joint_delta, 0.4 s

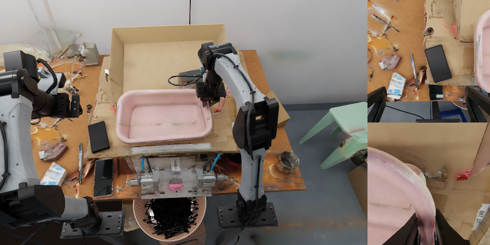R joints 15 115 116 -88 -5 13, 372 -153 238, 4 10 -99, 5 -99 -10, 18. L joints 13 77 98 -85 5 12, 272 315 354, 44 1 -90, 0 -100 -1, 98. Camera -178 -35 910, 57 -3 -82, -5 -100 0

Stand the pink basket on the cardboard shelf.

R502474421544497510482
